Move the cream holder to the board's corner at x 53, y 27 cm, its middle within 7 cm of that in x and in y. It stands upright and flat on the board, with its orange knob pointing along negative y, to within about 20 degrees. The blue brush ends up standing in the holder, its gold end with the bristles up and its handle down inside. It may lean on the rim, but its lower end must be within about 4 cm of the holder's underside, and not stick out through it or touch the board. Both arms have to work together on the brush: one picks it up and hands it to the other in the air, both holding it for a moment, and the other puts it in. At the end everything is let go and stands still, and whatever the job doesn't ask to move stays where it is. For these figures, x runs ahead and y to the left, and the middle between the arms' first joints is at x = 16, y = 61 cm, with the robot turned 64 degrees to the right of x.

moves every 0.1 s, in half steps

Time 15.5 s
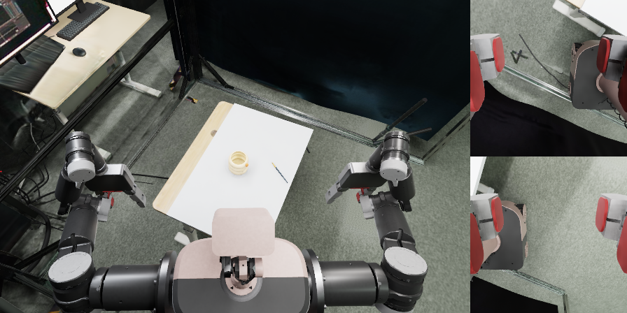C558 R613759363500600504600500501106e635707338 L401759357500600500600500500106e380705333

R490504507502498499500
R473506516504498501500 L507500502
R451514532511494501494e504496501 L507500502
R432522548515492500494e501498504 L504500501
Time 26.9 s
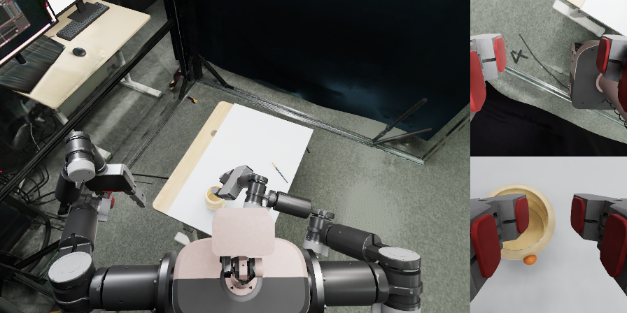C558 R488799397462584538555487583052e578725330 L401759357500600500600500500105e380705333

R507468496
R502484499
hold
hold
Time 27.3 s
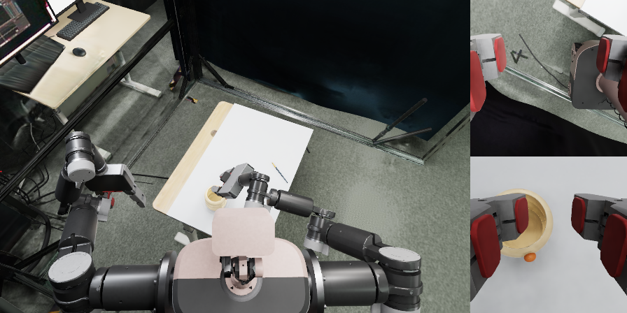C558 R488795397462584538555487583053e578724331 L401759357500600500600500500105e380705333

hold
hold
hold
hold
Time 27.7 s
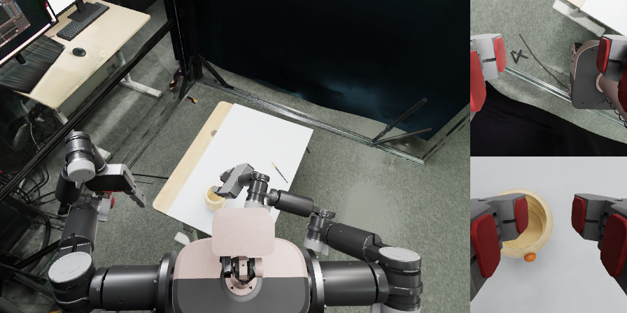C558 R488795397462584538555487583054e578724331 L401759357500600500600500500105e380705333

hold
hold
hold
hold
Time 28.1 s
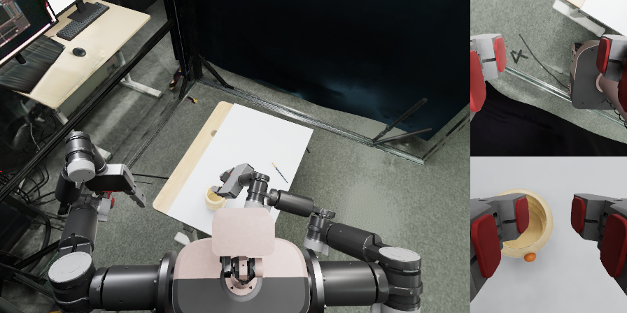C558 R488795397462584538555487583053e578724331 L401759357500600500600500500105e380705333

hold
hold
hold
hold
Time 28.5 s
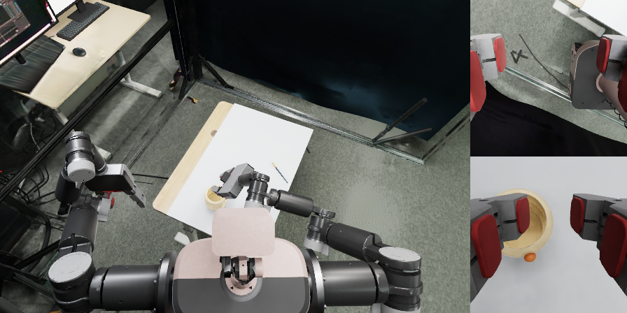C558 R488795397462584538555487583051e578724331 L401759357500600500600500500105e380705333

hold
hold
hold
hold
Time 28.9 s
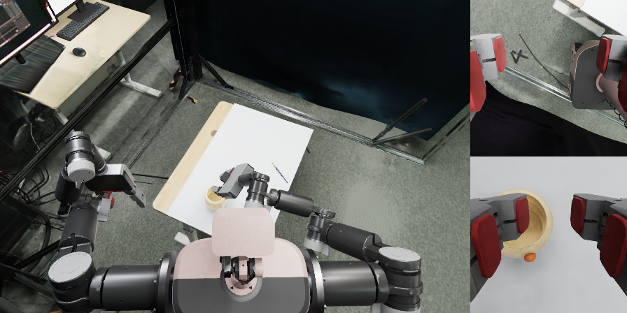C558 R488795397462584538555487583051e578724331 L401759357500600500600500500105e380705333

hold
hold
hold
hold
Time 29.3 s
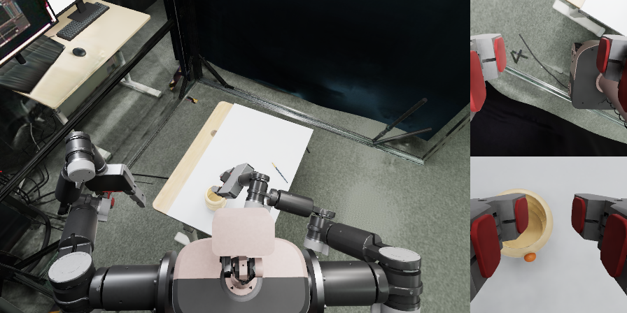C558 R488795397462584538555487583053e578724331 L401759357500600500600500500105e380705333

hold
hold
hold
hold
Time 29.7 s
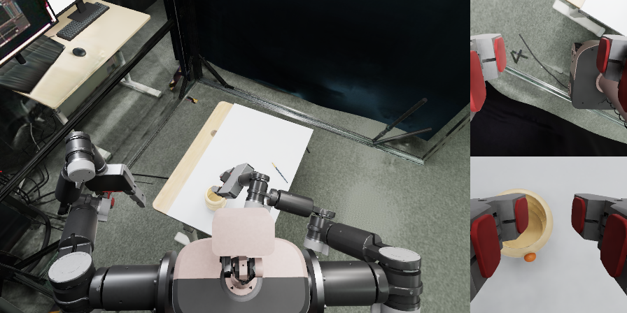C558 R488795397462584538555487583054e578724331 L401759357500600500600500500105e380705333

hold
hold
hold
hold
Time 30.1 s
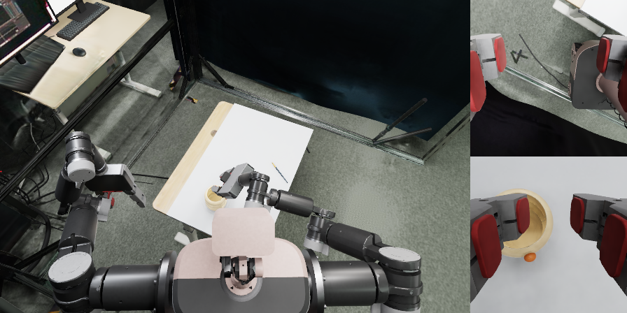C558 R488795397462584538555487583052e578724331 L401759357500600500600500500105e380705333

hold
hold
R509502504500502500500 L510504506502508499500
R521504509501504502500 L520508511504516499500
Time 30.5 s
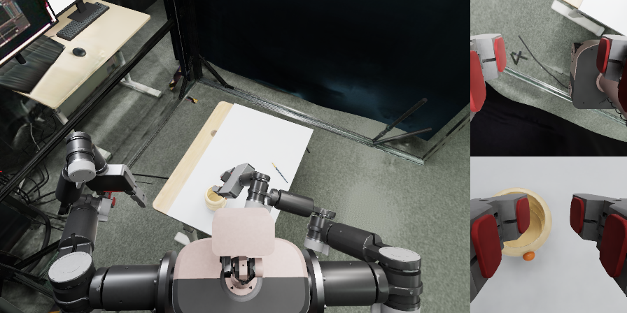C558 R489795397462584539556487582051e580725331 L402759357500600501600500496105e380706333

R542506517499508502500 L545516521508536500494e496496501
R558510523499510502500 L566522527513552501494e501498504
R573512530499512502500 L578528534515562500496
R584512535499514504500e569518510 L590532541515572500493
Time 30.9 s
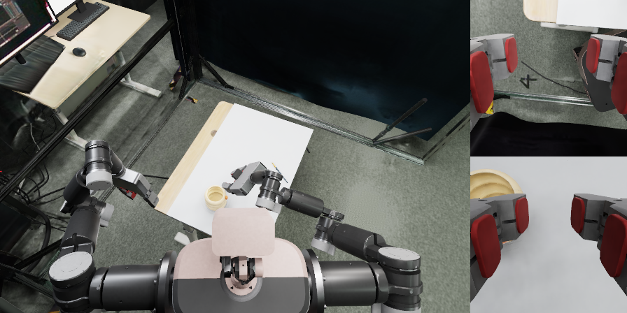C558 R503797403463584541563490577052e589730331 L417764365503599510589502455086e383708334

R594514540499514504500e575518508 L594534540515576502500
R601516541499514502500 L599534541517576502495
R599514541497516505505 L595532542518574499487
R597514542497516505500 L594532540516574500500
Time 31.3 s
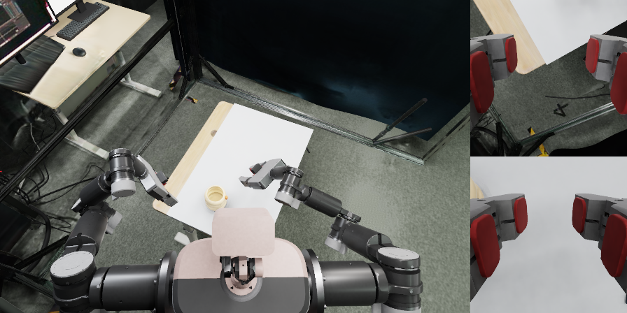C558 R523799412465583544571493570055e604733332 L439771375512597519549511414080e389713335

R603516542499516502500 L595534542516572500495
R601514541499516504500e575494502 L595534542516574500494
R598514539499516504505e578484503 L594532540516574500500
R601514543499516502500 L592534541516574500494
